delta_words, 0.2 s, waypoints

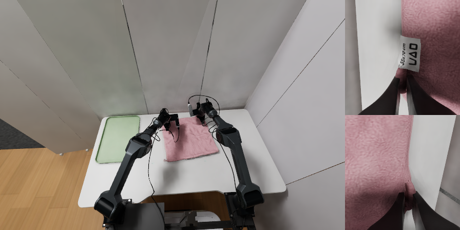R 190 892 694, -7 92 39, -17 -39 90, 9. L -59 891 649, -2 87 50, 16 49 -85, 8. Camera 911, -1 79 62, 100 1 0

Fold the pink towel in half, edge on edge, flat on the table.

R right 1 up 25 near 4 tipnear 1 close 9 L up 24 near 4 tipnear 2 close 8
